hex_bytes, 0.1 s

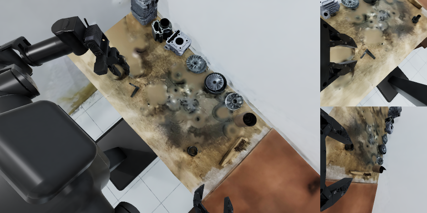R 241 686 -224, 37 58 72, 89 -1 -45, 103. L -191 764 328, 27 94 -20, -96 26 -10, 44. Camera 912, 1 98 18, 100 -1 0

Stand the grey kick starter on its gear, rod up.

8008008008008008000008757C785F75E7CD931944
